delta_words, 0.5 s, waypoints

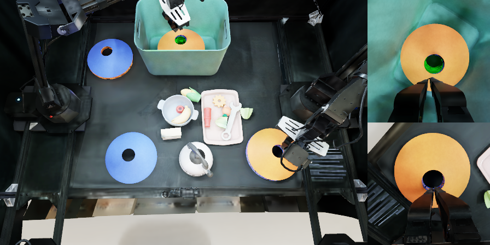R 340 713 143, -14 97 -18, -79 0 62, 0. L -27 644 561, 9 99 6, 50 1 -86, 0. Camera 814, 1 95 31, 100 -1 0

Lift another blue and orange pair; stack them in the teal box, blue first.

R right 0 L left 99 up 66 near 10 tipaway 1 ccw 12 tipright 1
